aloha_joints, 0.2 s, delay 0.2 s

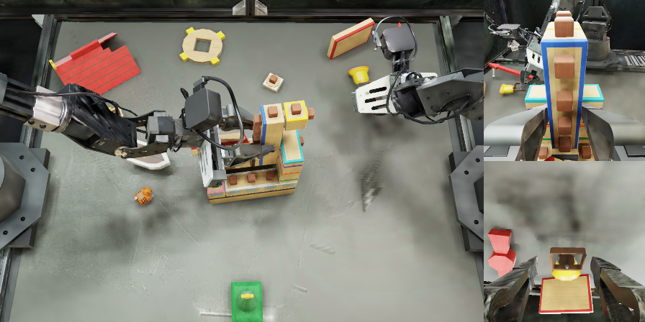R joints -26 -5 57 -66 30 108, 211 -244 37, 55 13 -83, -23 97 0, 53. L joints 4 6 44 -6 -35 6, 56 -24 162, 14 -96 -25, -99 -14 -1, 31. Camera -267 12 839, 38 0 -92, 1 -100 0
[0.065, 0.100, 0.768, -0.099, -0.606, 0.104, 0.57, -0.449, -0.080, 0.998, -1.152, 0.532, 1.881, 0.98]

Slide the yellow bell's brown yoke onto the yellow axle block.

[0.065, 0.100, 0.768, -0.099, -0.606, 0.104, 0.00, -0.467, -0.045, 0.987, -1.212, 0.510, 1.931, 1.00]
